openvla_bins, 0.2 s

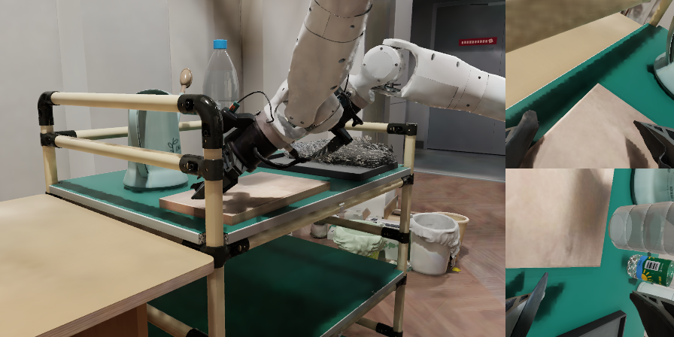R 109 -54 1023, -64 62 45, -62 -76 17, 82. L -92 29 811, -76 57 30, 4 -42 91, 85. Camera 262, 0 -98 -19

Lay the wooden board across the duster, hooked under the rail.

126 132 130 128 128 128 245 126 130 127 128 128 128 255
